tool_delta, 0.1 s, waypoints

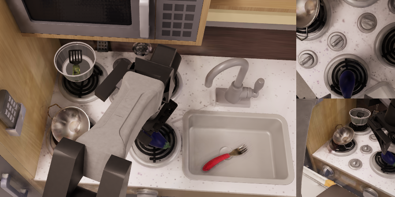R 16 783 336, -15 97 17, 59 -5 81, 63. Camera 870, 0 88 47, 100 0 0

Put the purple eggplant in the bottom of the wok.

R501502534505512495501
